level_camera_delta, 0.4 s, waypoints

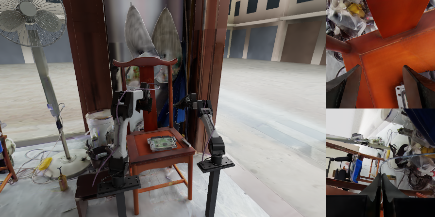R 100 514 1517, -83 10 55, 29 92 27, 1. L -141 460 1216, -4 62 78, 100 8 -2, 59. Camera 1094, 0 34 94, 100 0 0

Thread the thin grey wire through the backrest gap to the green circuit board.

R470510471481478512499 L569522528515503496493
